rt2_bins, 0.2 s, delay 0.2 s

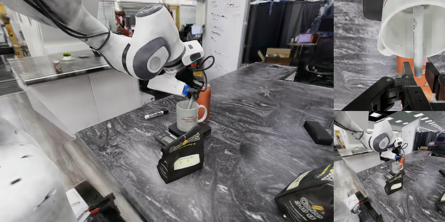R 537 -36 145, 57 0 -82, -1 100 0, 24. Camera 9 -376 397, 66 60 -45, 65 -76 -4

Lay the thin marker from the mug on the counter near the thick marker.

0 128 128 128 128 128 128 255
